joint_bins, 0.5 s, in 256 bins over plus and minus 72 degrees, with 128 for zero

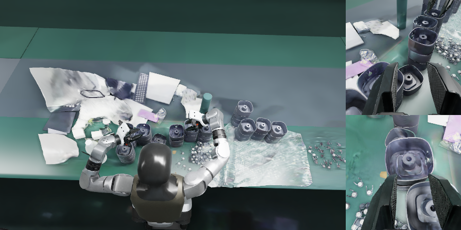R joints -75 -57 48 38 35 11 88, 336 -122 181, 0 76 -65, 100 -2 -2, 33. L joints -16 63 24 -34 -64 57 -37, 269 115 224, 53 -77 -34, -82 -57 3, 30. Camera -197 -50 1141, 53 0 -85, 3 -100 2

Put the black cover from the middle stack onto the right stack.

128 128 128 128 128 128 128 98 128 128 128 128 128 128 128 91
